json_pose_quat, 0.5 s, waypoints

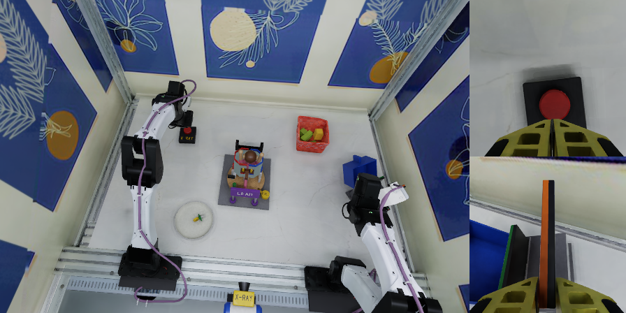R 252 -441 149, 48 -71 -52, -87 -44 -21, 10. L 551 278 87, 42 -3 -91, -6 -100 0, 0. Camera -119 40 946, 52 2 -85, 7 -100 2
{"right": {"position": [0.252, -0.441, 0.149], "rotation": [0.174, 0.712, -0.500, 0.460], "gripper": 0.010}, "left": {"position": [0.551, 0.278, 0.087], "rotation": [0.008, 0.976, -0.027, 0.215], "gripper": 0.000}}

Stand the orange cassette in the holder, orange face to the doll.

{"right": {"position": [0.246, -0.409, 0.198], "rotation": [0.134, 0.756, -0.417, 0.486], "gripper": 0.000}, "left": {"rotation": [0.007, 0.977, -0.029, 0.212]}}
